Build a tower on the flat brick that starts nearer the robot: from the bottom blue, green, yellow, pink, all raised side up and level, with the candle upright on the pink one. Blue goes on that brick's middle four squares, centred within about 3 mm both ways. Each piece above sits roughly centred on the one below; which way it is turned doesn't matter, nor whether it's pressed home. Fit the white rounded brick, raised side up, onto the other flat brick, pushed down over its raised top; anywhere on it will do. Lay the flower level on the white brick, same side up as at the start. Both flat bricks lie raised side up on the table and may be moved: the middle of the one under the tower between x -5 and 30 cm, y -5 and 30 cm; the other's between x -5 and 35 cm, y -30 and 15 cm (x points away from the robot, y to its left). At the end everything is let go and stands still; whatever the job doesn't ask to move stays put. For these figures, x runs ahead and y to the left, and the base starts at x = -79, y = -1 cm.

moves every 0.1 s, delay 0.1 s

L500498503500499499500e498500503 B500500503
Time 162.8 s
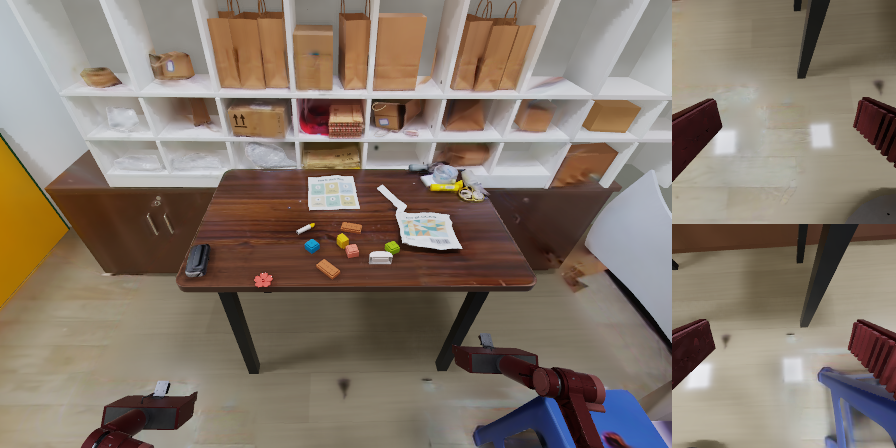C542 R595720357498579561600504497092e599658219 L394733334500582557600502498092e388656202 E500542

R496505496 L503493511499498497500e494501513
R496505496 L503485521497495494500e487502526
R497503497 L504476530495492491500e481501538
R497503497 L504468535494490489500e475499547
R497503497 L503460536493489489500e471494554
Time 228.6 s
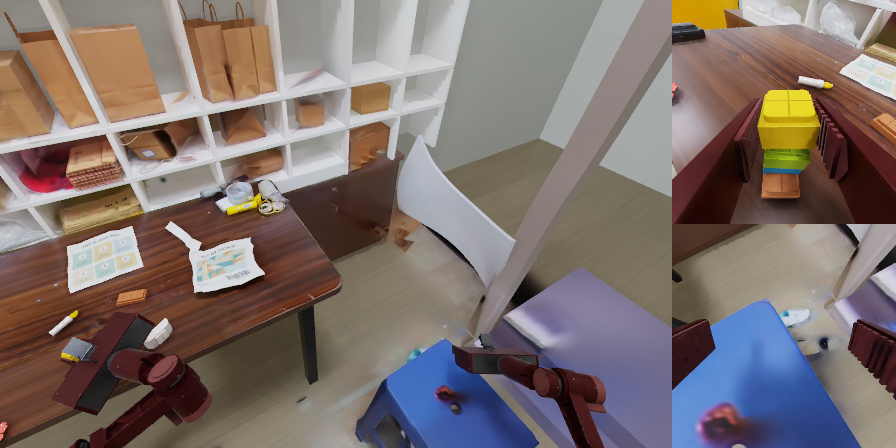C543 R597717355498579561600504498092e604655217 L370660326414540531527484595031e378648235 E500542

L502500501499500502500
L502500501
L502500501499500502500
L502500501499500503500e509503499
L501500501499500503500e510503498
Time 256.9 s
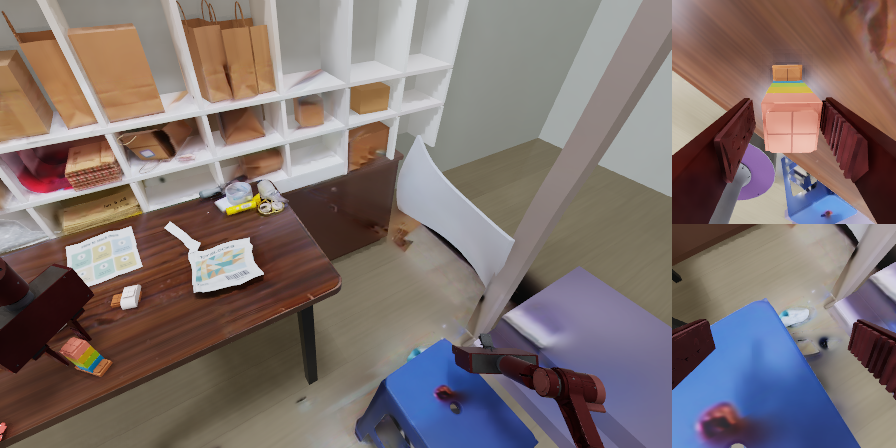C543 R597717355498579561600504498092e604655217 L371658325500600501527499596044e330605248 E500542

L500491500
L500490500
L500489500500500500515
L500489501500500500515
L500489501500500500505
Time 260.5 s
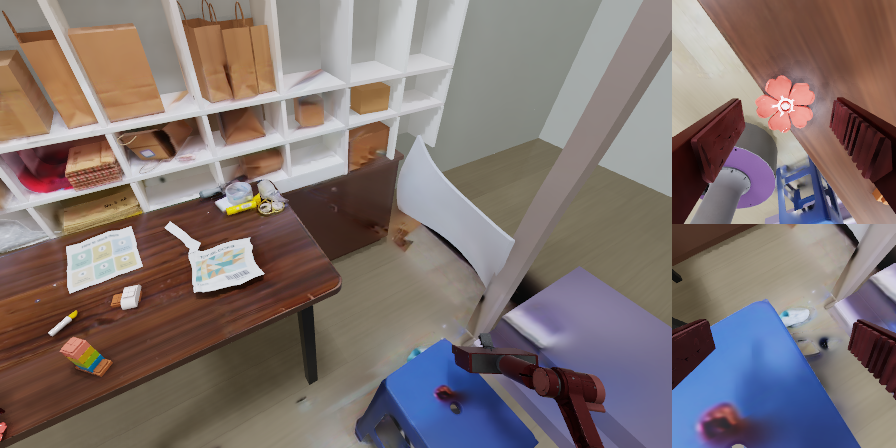C543 R597717356498579561600504499092e604655218 L344669292500600500504500600059e312567211 E500542

hold
hold
hold
L500503501
L500507502
L500505501
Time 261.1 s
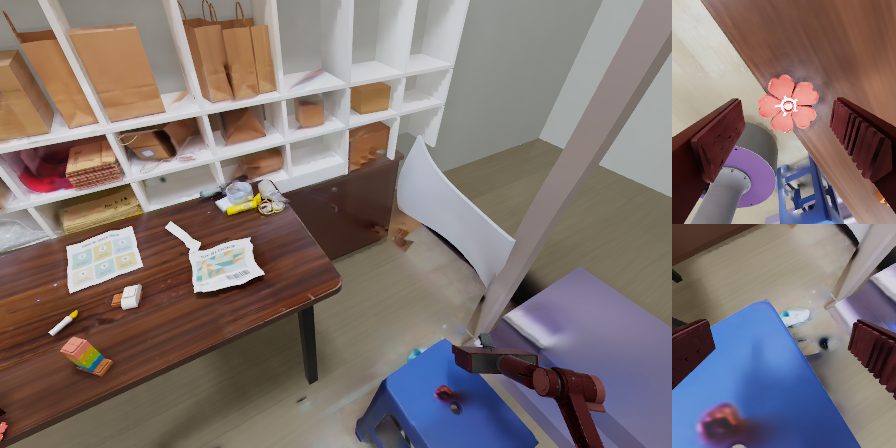C543 R597717355498579561600504499092e604655217 L344670292500600500504500600059e312568211 E500542

L500505500
L499506500
L500506500
L500506500
L500505500
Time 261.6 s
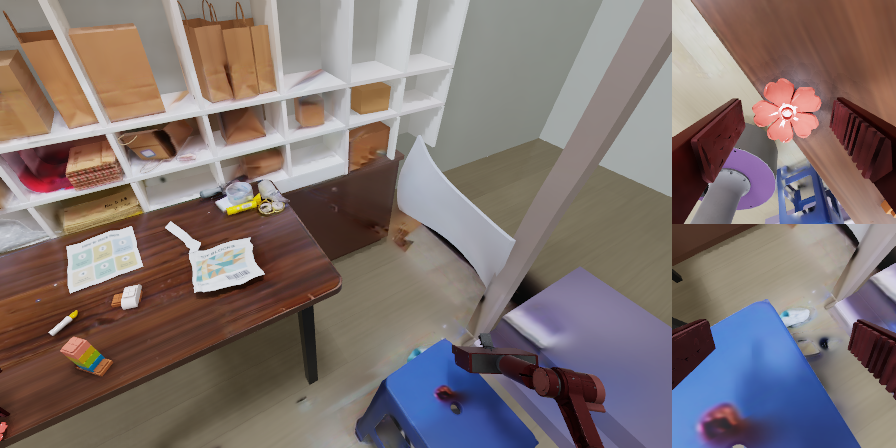C543 R597717355498579561600504499092e604655217 L344673292500600500505500600059e313568212 E500542

L500504500
L500503500
hold
L500501500500499500478
L500500500500499500478
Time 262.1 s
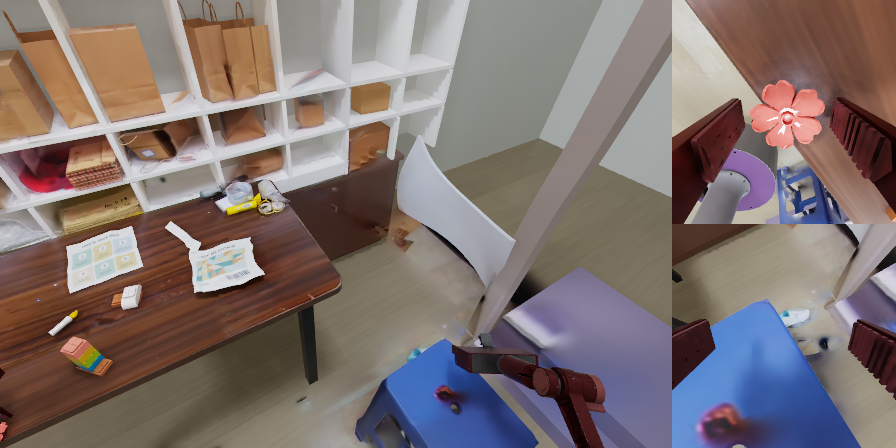C543 R597717355498579561600504499092e604655217 L344674292500600500504500600046e313569212 E500542

L500500500500500500492
L500500500500500500495
L500500500500500500495
L500500500500500500495
L500497500500500500505
L500494500
L500491500500495499500
L500489500500490498500
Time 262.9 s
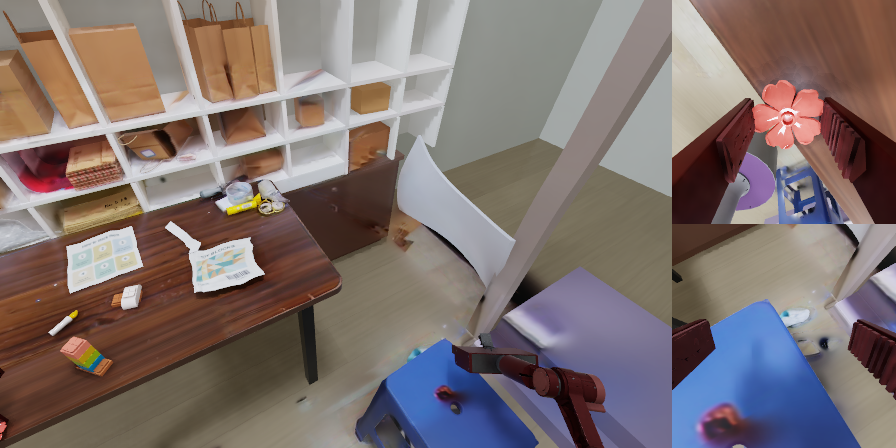C543 R597717355498579561600504499092e604655217 L345673292501600500501500600043e313569212 E500542

L500493500500494499500
L500498500
hold
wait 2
L499500506500499500500e500504503
L498500521502497500500e501513510
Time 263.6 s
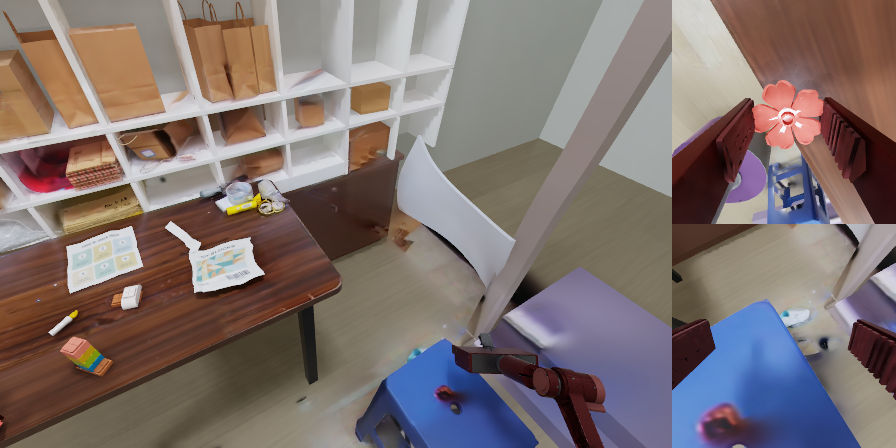C543 R597717355498579561600504499092e604655218 L344671293502600500495500600043e313570213 E500542

L498498540504494500500e502524519
L499497557506491500500e506535530
L502495570507489499500e510542540
L507493577506487498500e517546549
L513491579505485497500e524547557
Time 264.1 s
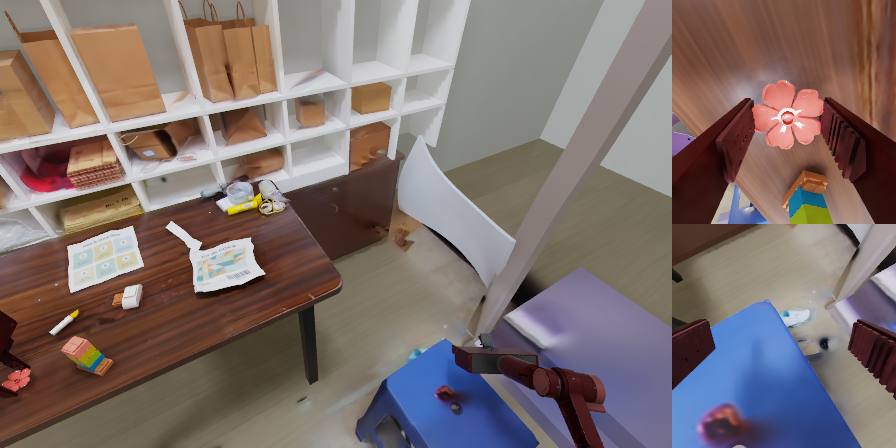C543 R597717355498579561600504498092e604655217 L343669323501600510477491597043e318586230 E500542

L521489578504484495500e531544561
L530490573502484494500e538539564
L538491565500485493500e544532564
L545492555497486492500e548525561
L548493544495488492500e549517556
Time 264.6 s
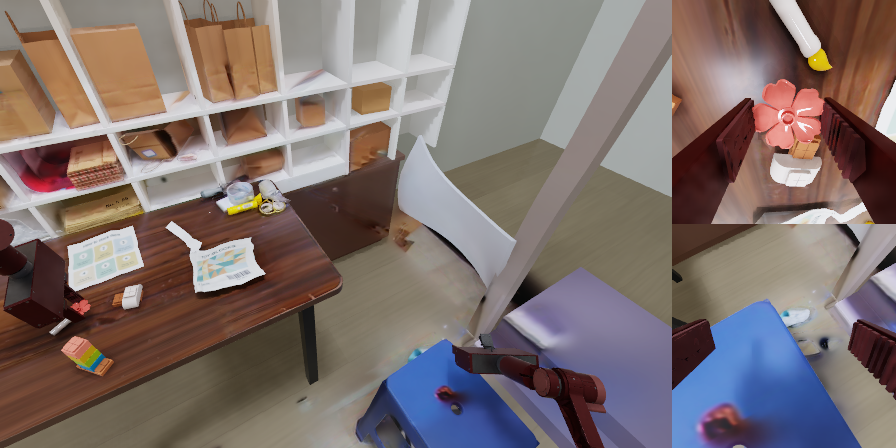C543 R597717355498579561600504498092e604655217 L358665358508599512448494585042e336604259 E500542

L548494534495490493500e546511547
L543495525495493495500e541506538
L535496516495496496500e532502528
L522497509497497497500e519500517
L509498504e507500506
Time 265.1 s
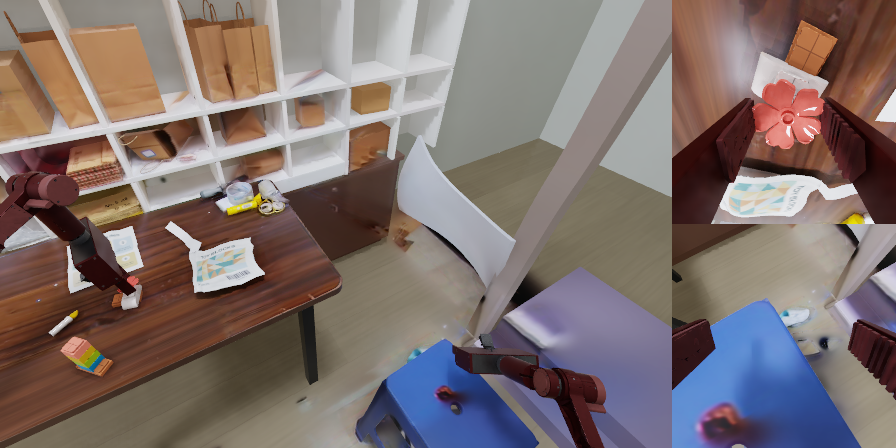C543 R598717355498579561600504498092e604655217 L377662370516599505438506578042e354609278 E500542

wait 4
L499501499
L498501498
L497501498
L497502499
L498502499
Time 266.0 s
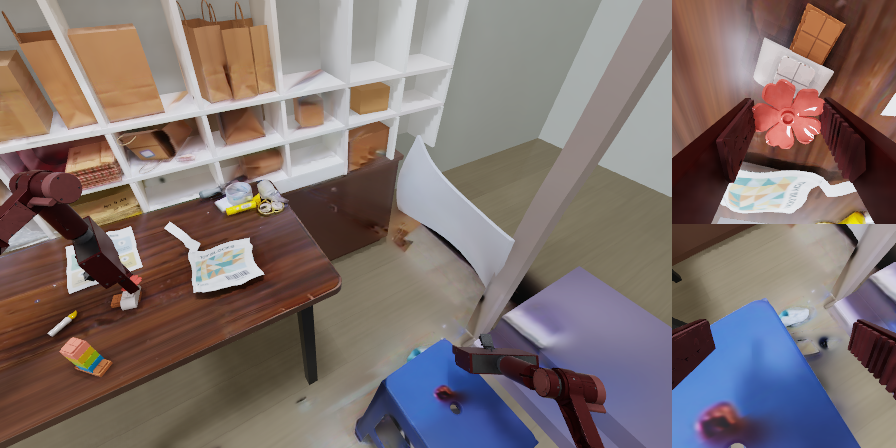C543 R597717355498579561600504498092e604655217 L377663369517599505437507577042e355609278 E500542

L499501498
L499501498
L498501499
L498501499
L498501499
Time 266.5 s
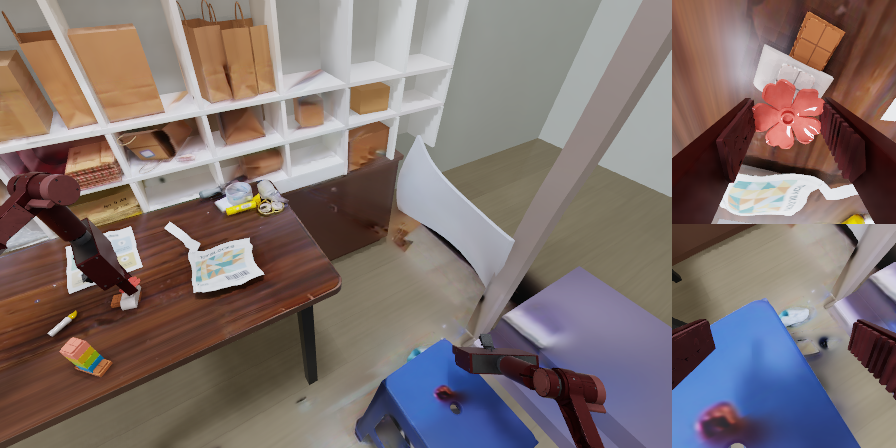C543 R597717355498579561600504498092e604655217 L376663369516599505437507577042e354609277 E500542

L498501499
L498501499
L498501499501500501500
L498501499
L499501499
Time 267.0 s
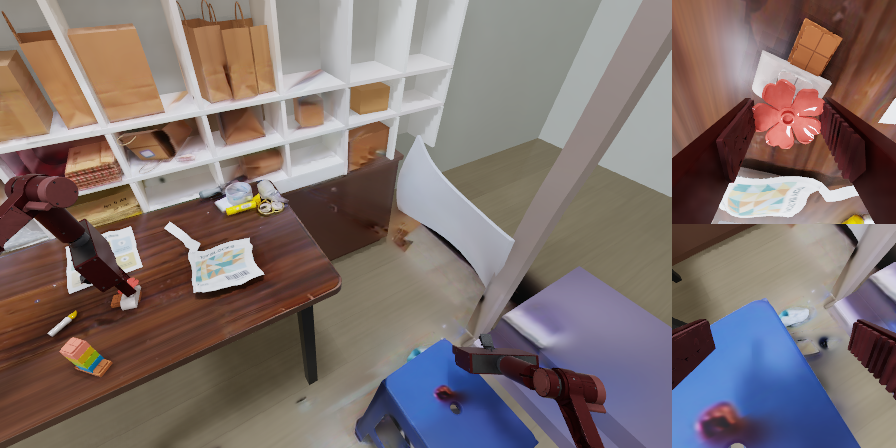C543 R597717355498579561600504498092e604655217 L375664368516599506437506578042e354610276 E500542

hold
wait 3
L498501499
L497502498
L497502498
L498502499
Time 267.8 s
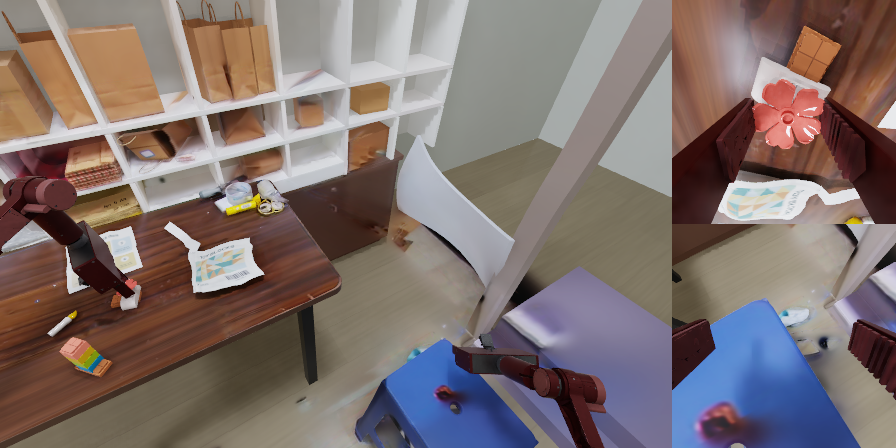C543 R597717355498579561600504498092e604655217 L374664368516599506437506577042e353610276 E500542

L498502499
L498502499
L498501500
L498501500
L498502500
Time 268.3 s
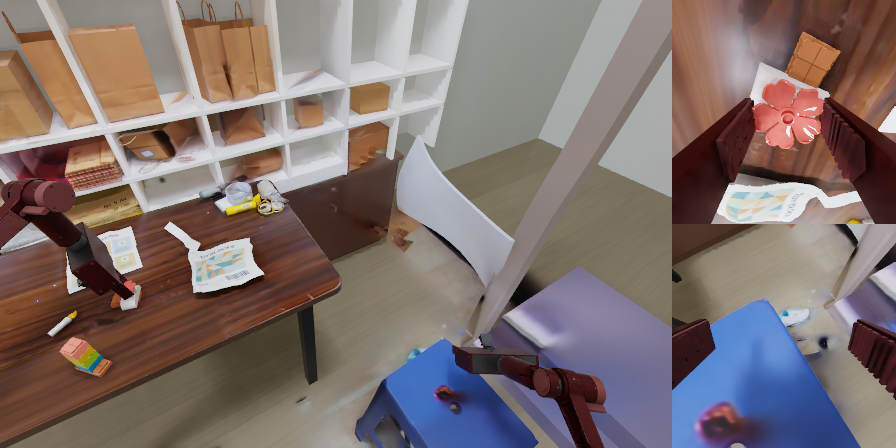C543 R597717355498579561600504498092e604655217 L373665367516599506437505578042e353610275 E500542

L498502499
L498501499
L498501500
hold
L500501500499500502500
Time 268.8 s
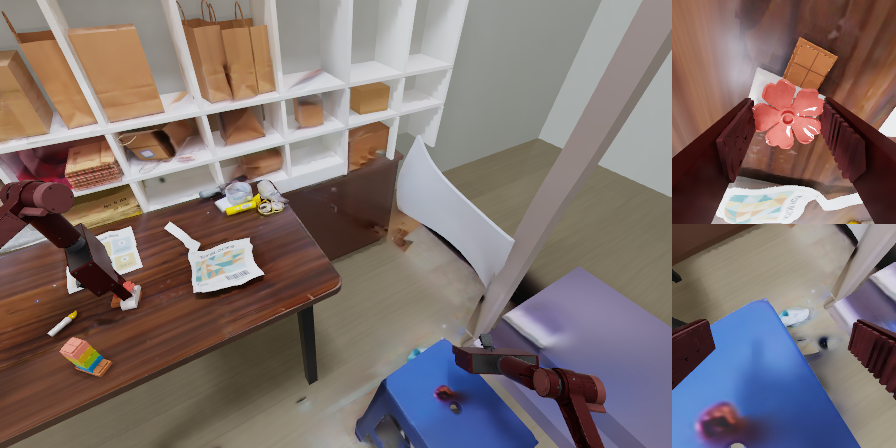C543 R597717355498579561600504498092e604655217 L372666367516599506437505577042e353610275 E500542

L501500500499500504500
L501500500499500506500
L502500500498500506500
L502500500498500505500
L502500501499501505500
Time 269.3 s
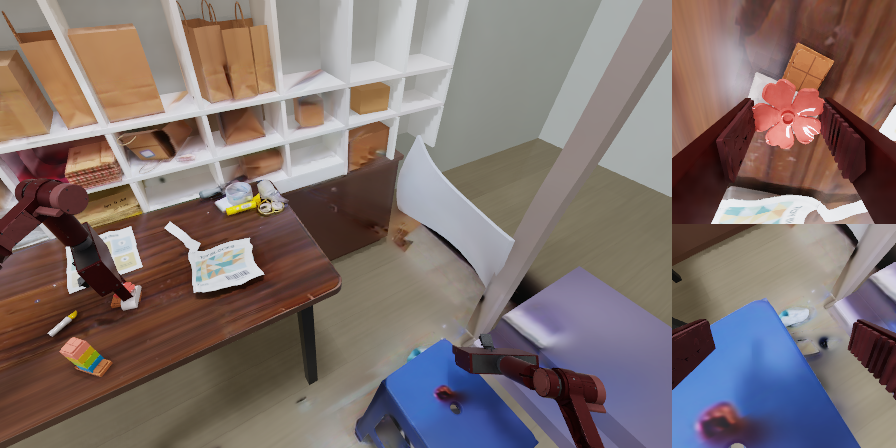C543 R597717355498579561600504498092e604655217 L372666367507600503436502577042e354610277 E500542

hold
hold
hold
hold
L500497500
L500494500
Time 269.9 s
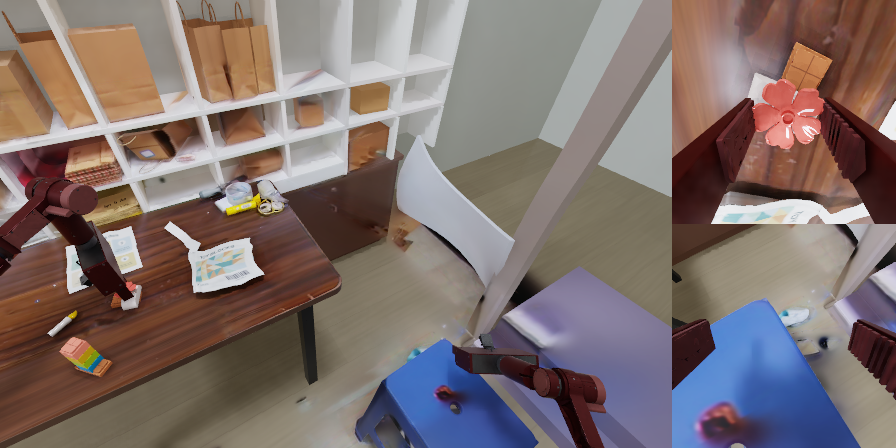C543 R597717355498579561600504498092e604655217 L373666367504600503437500578042e355609278 E500542

L500494503503499502500
L499494507506499503500
L499495508506500504500
L499496507506500505500
L500496507507500505500
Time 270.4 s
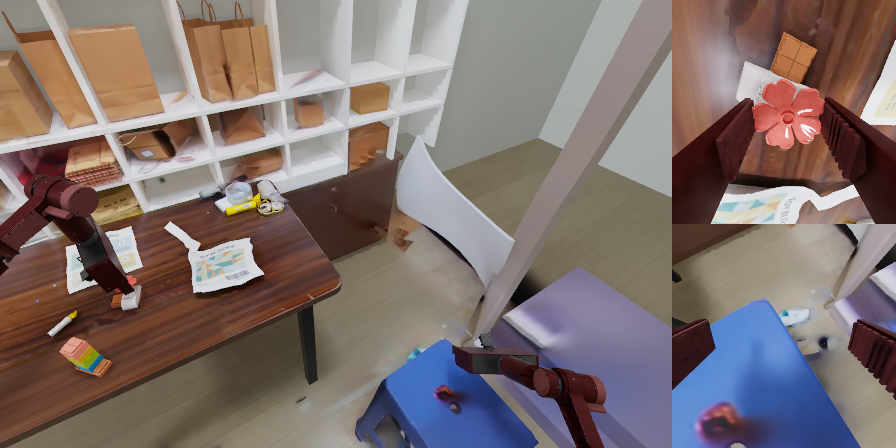C543 R597717355498579561600504498092e604655217 L373663371498599511437490577043e354610276 E500542

L499495508507500505500e503510494
L500498503504500503500e506511497
L502502498
L501503498
L500502498
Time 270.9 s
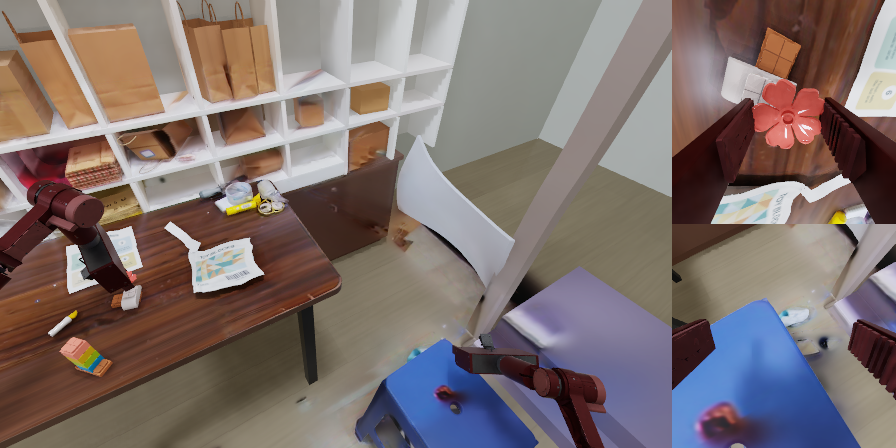C543 R597717355498579561600504498092e604655217 L372662372494598518437482576043e355614274 E500542

L500501498
L501501498e507508499
Le509509500
L502502499
L500502498
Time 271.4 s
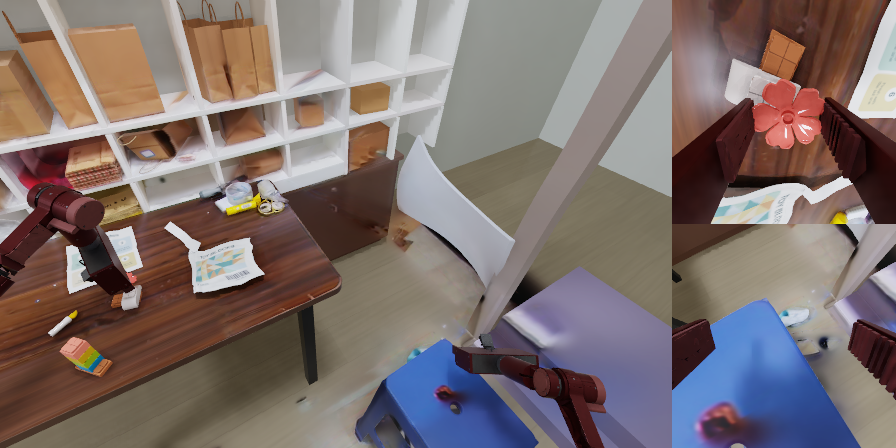C543 R597717355498579561600504498092e604655217 L373663371494598518437482575043e357616274 E500542

L500502498
L501501498
L501501498e507507499
L501502499e508508499
L502502498
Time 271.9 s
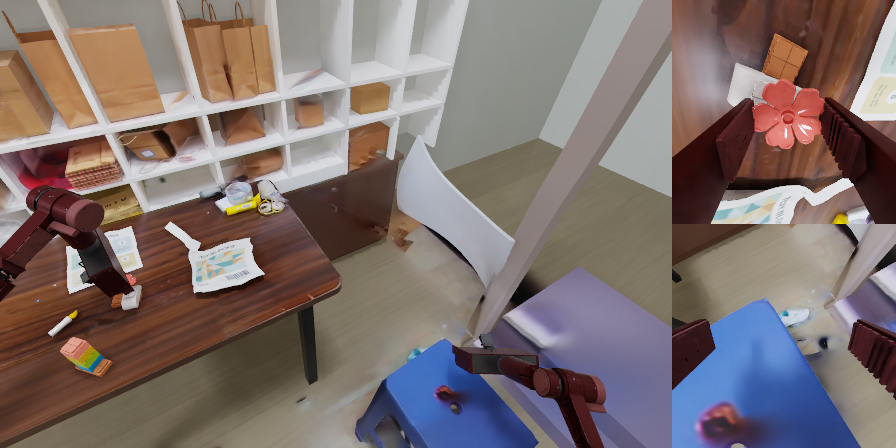C543 R597717355498579561600504498092e604655217 L373663370494598518437482575043e358618273 E500542

hold
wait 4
L500501499
L501503497
L501503497
L501502498
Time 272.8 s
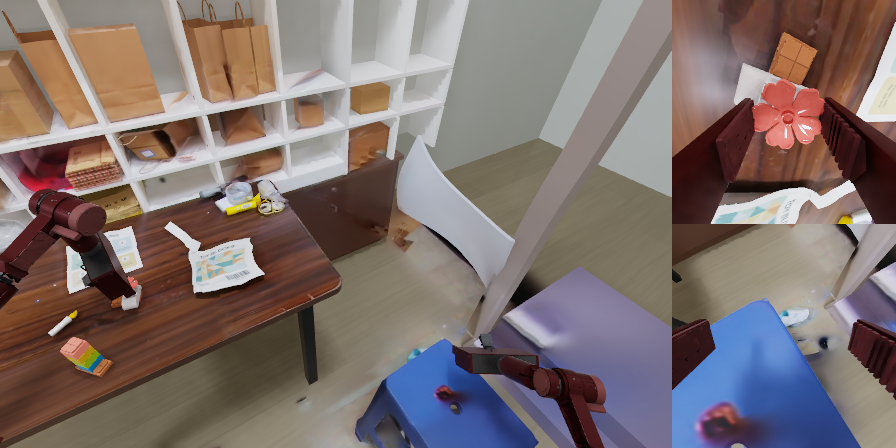C543 R597717355498579561600504498092e604655217 L374665369494598518437482576043e359619272 E500542

L500501498e507507499
L500501498e508508499
L502503498
L501502498
hold
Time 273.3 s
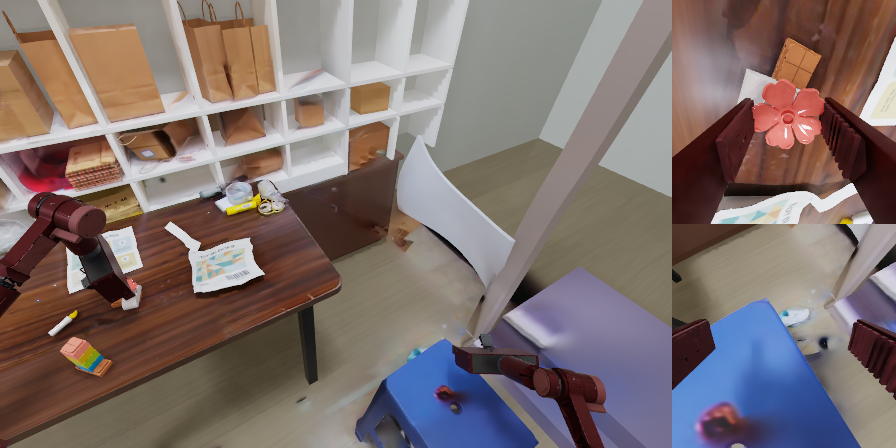C543 R597717355498579561600504498092e604655217 L373665368494598518437482576043e360622271 E500542

L500501498
L501502498e507506499
L501502498e508507499
L502502498
hold
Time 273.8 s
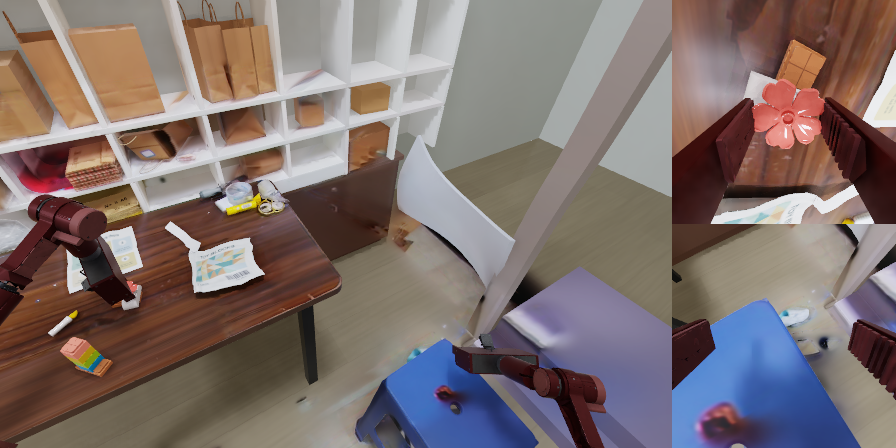C543 R597717355498579561600504498092e604655217 L374666367494598518437482575043e362623271 E500542

L501501500496500499500
L501501501493500498500
L501501501492500497500
L502500501493500497500e512492516
L502499501496500499500e509497509
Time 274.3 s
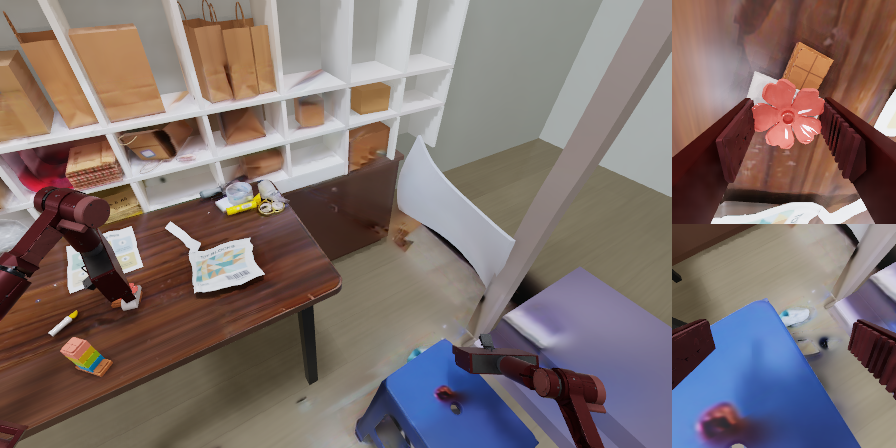C543 R597717355498579561600504498092e604655217 L374667367497600507436493577043e364620275 E500542

L502499501
hold
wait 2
L499501501497500499500
L498501501494501498500
L499500501497501499514
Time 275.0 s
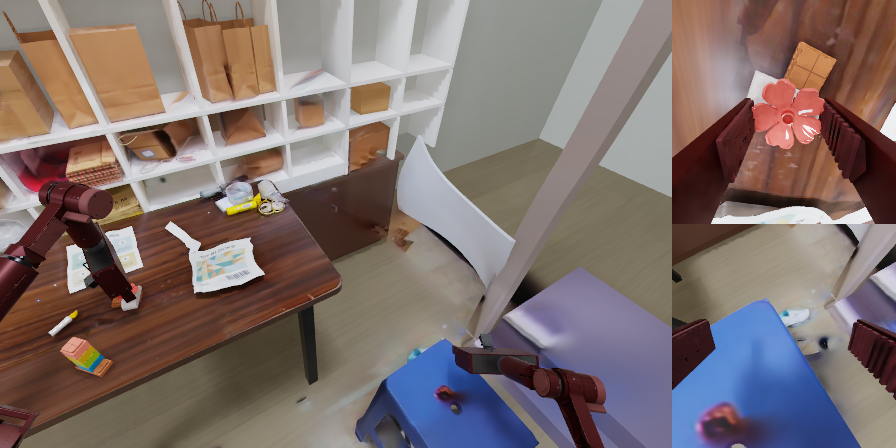C543 R597717355498579561600504498092e604655217 L374667367499600502437498577043e367619279 E500542

L500499501499500500513
L500500500500500500505
hold
hold
hold
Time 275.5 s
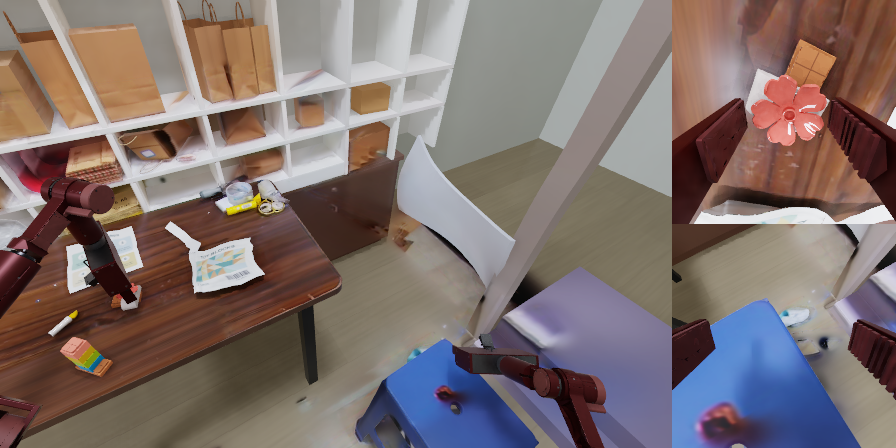C543 R597717355498579561600504498092e604655217 L374667367499600501437498578056e367617280 E500542

L501497500
L500494500
L500491501
L500490501
L500490500
L500490500
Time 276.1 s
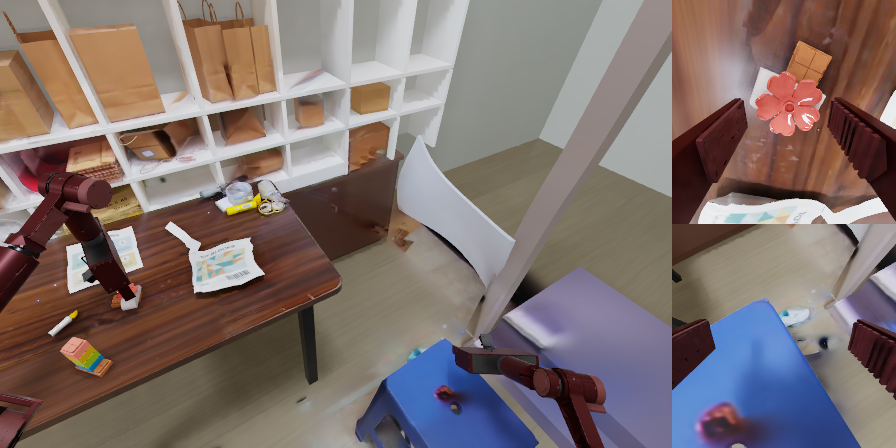C543 R597717355498579561600504498092e604655217 L374663367499600501438498578056e367616281 E500542

L500490500
L500490500
L500489500498495501472
L500489500496491503472
L501493501498495502489
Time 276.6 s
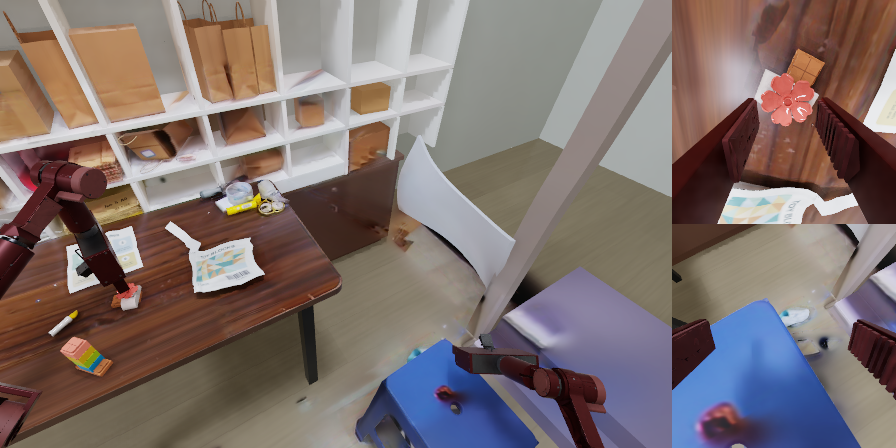C543 R597717355498579561600504498092e604655217 L374658367497600498432500573031e367614283 E500542

L501498501
hold
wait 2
L488503497499496501500e499501499
L460511487496487504500e497504496
L433520471491478506500e494507492
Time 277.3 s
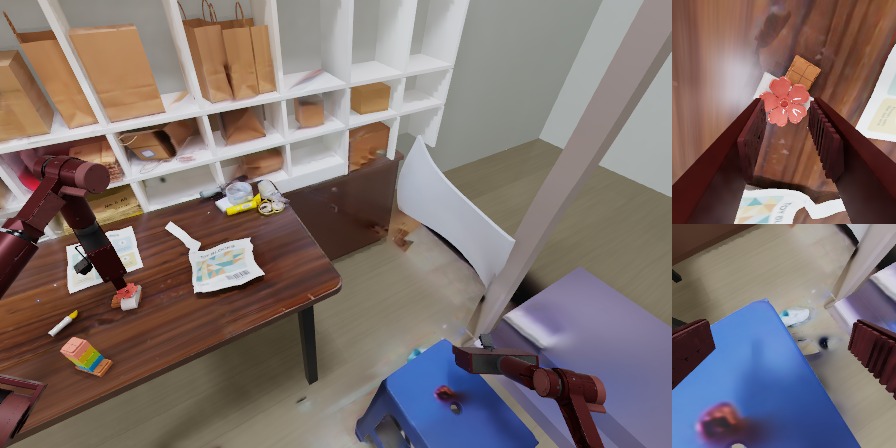C543 R598717355498579561600504498092e604655217 L367659365494600495426499567029e368614284 E500542

L424526458488474507500e493509490
L434524455489477506500e493509490
L459516466492485504500e495507492
L484507486497494502500e498503497
L497502498
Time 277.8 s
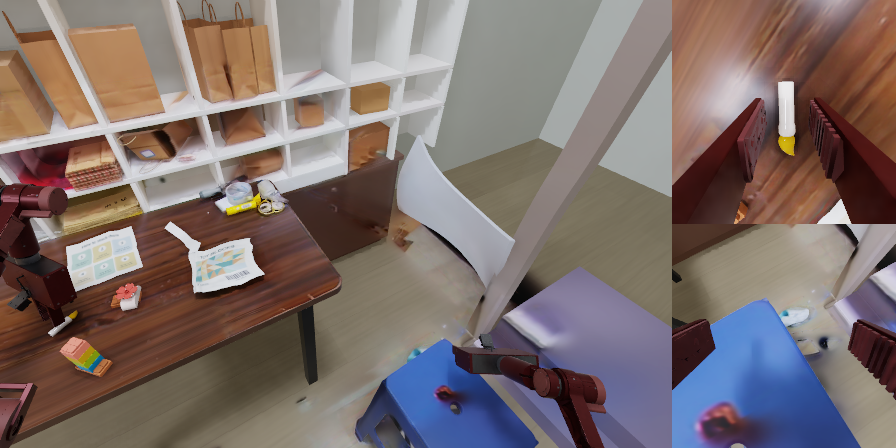C543 R597717355498579561600504499092e604655217 L339669347490597476408500539029e365617280 E500542

hold
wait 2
L501503501
L502506502
L503506502
L503507501
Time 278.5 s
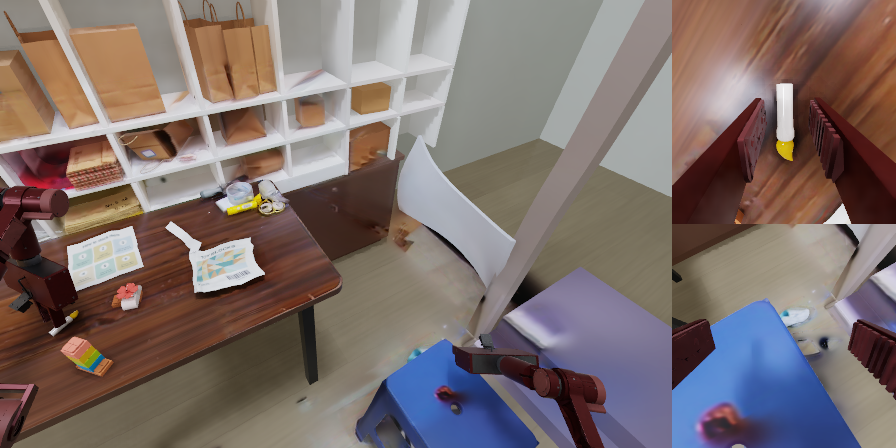C543 R597717355498579561600504498092e604655217 L340670349490597477408500539029e366618280 E500542

L502507501
L500506500e509503503
L500506500e509504503
L501507501
L500506500
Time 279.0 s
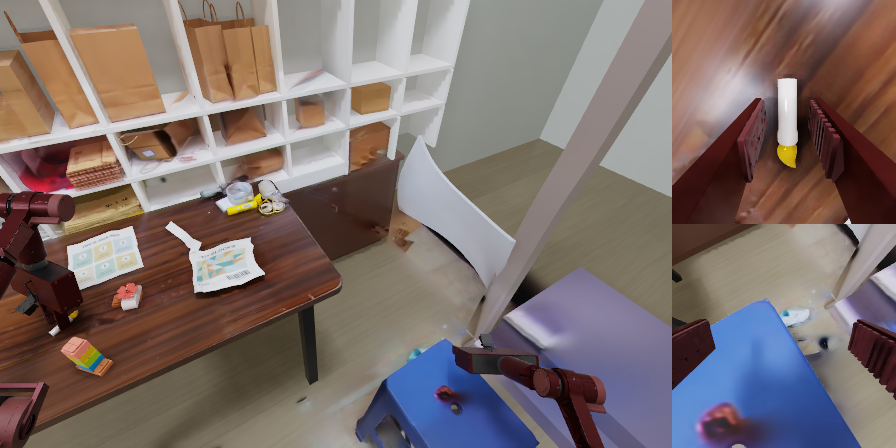C543 R597717355498579561600504498092e604655217 L340674349490597477408500539029e369619280 E500542

L500505500
L500503500
hold
L500500500500500500479e506501503
L500500500500500500479e506501503
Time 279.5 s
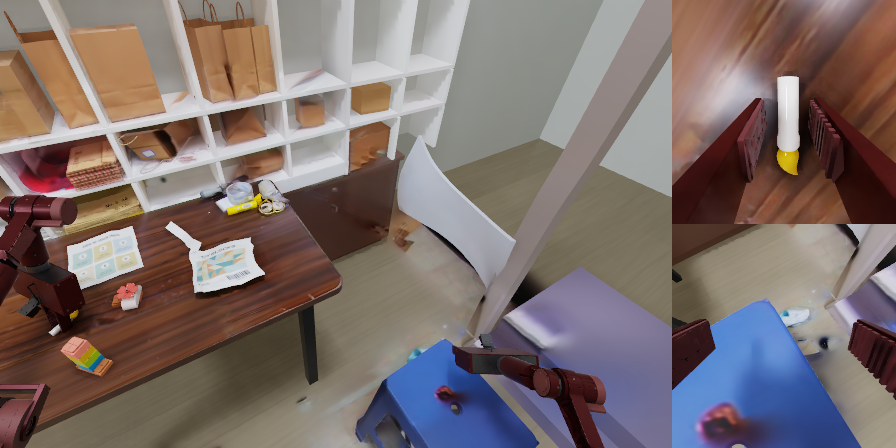C543 R597717355498579561600504498092e604655217 L340675349490597477408499539014e369620280 E500542

L501500500500500500493
hold
hold
hold
L500497500500500500505
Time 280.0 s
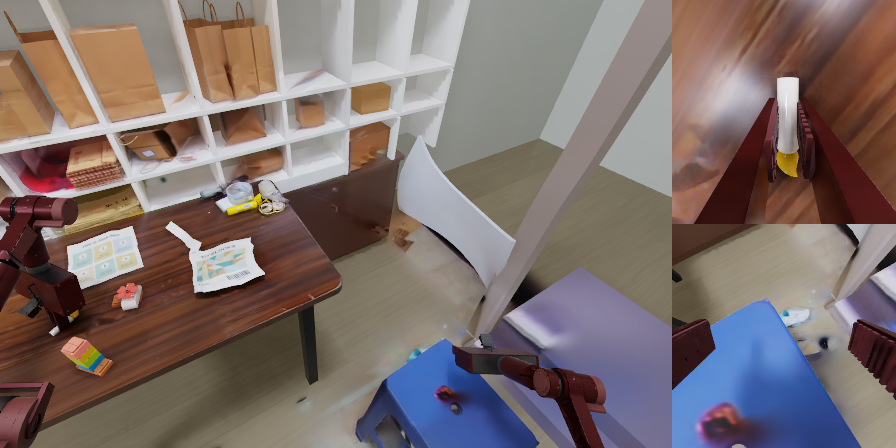C543 R597717355498579561600504498092e604655217 L340675349490597477408500539011e370620280 E500542

L500494500
L501491500503500497500
L501489501507501494500
L500489501511503490500
L500489500514503488500
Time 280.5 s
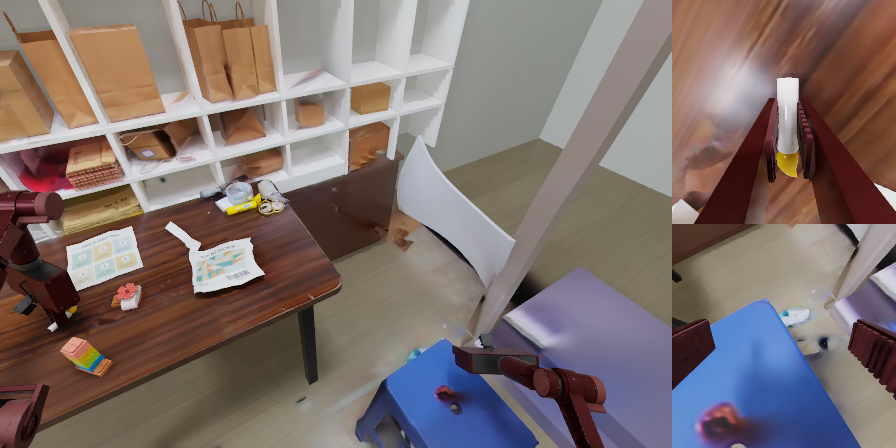C543 R598717355498579561600504498092e604655217 L341670350498599487409504542011e368622277 E500542

L499488500515502488500
L499489500514503488500e496514483
L500489500514503488500e498513484
L501489500515503488500
L500489500515503488500
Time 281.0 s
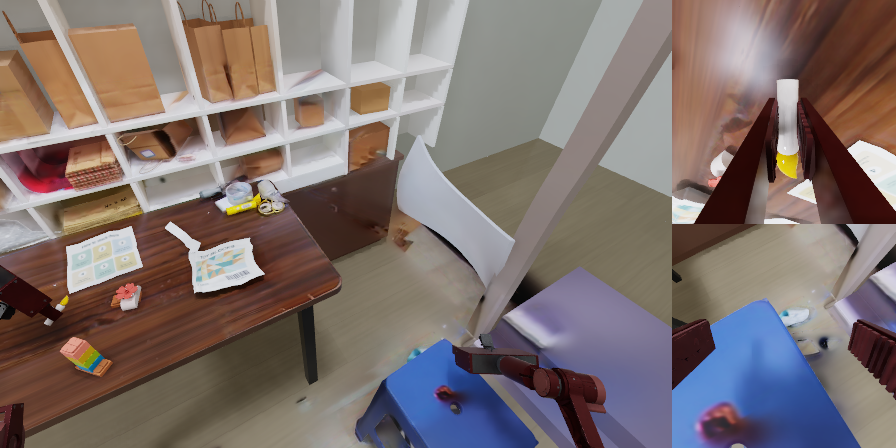C543 R597717355498579561600504498092e604655217 L342664350521597513414512549011e365629268 E500542

L500488500514502488500
L500488500514502488500
L500488500515503488500
L500488500515503487500
L500488500514503487500
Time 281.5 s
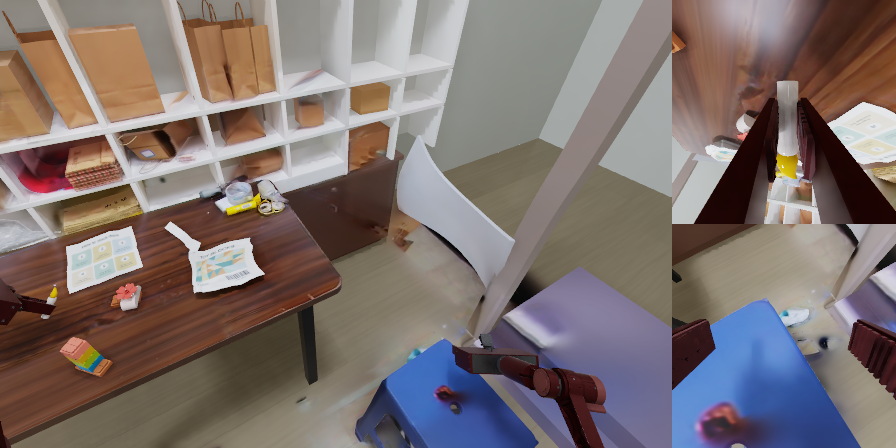C543 R597717355498579561600504498092e604655217 L342657350543583536420516558011e363633261 E500542

L500493500508501493500
hold
hold
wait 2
L505499498501501499500e502503497
L517495492504502496500e509511489
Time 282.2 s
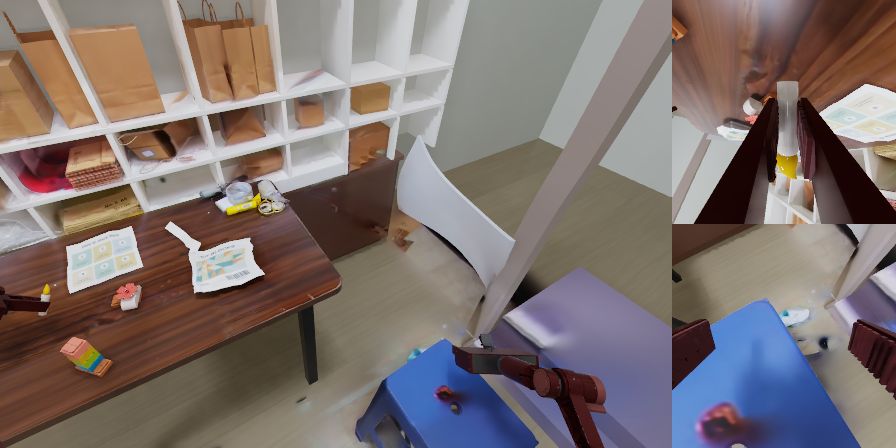C543 R597717355498579561600504498092e604655217 L342655350548577542422517560011e365636257 E500542

L532491483508502493500e517521479
L543487472510502491500e524528468
L547483462511503490500e528529461
L545481456511503491500e529527458
L538481455510502492500e527523459
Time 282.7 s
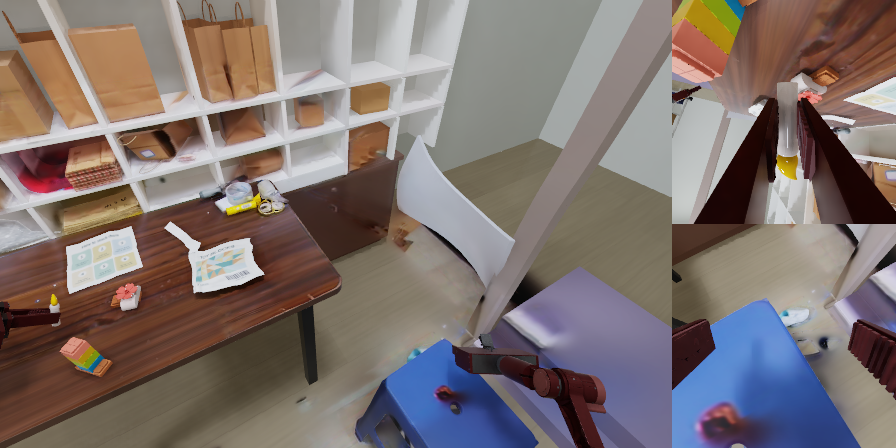C543 R597717355498579561600504498092e604655217 L363646335561559552427516567011e374646245 E500542

L530484460508501494500e523517465
L518491474504500496500e515510477
L507497489e506503491
L501500498
hold
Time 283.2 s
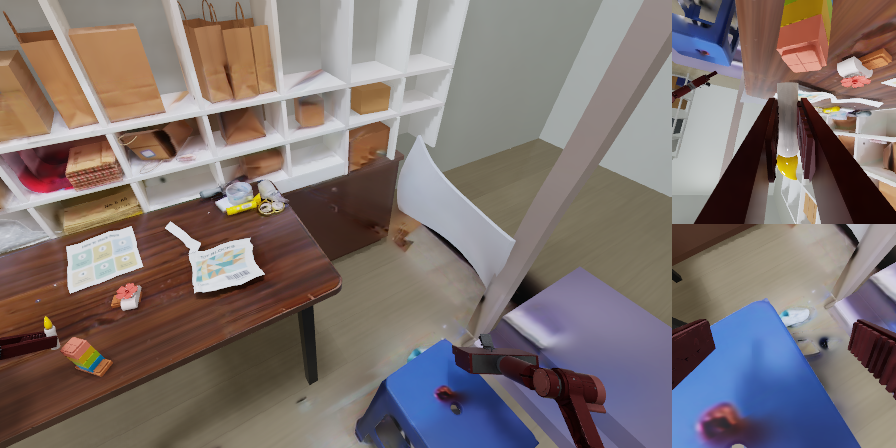C543 R597717355498579561600504498092e604655217 L371642323565552556429516568011e381652233 E500542

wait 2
L500502501
L501503502
L501504502
L501504502
L501503501
L501503501
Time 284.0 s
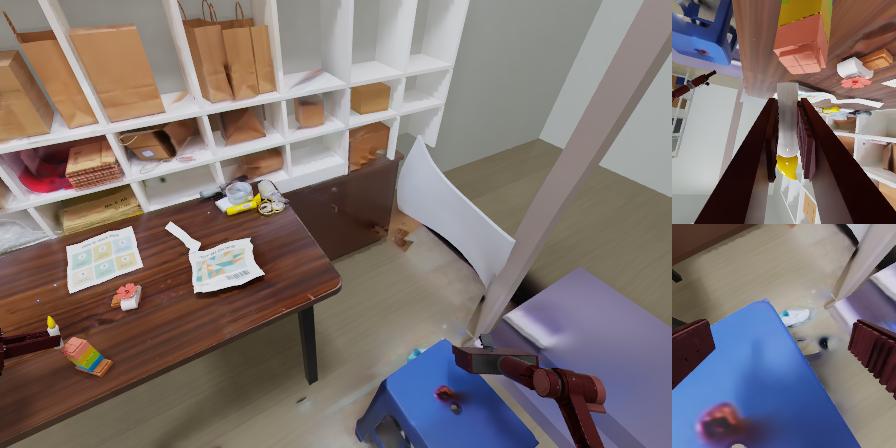C543 R597717355498579561600504498092e604655217 L372643324565551556429516568011e382652233 E500542

L500503501
L500502501
L500502502
L500502501
L501502501
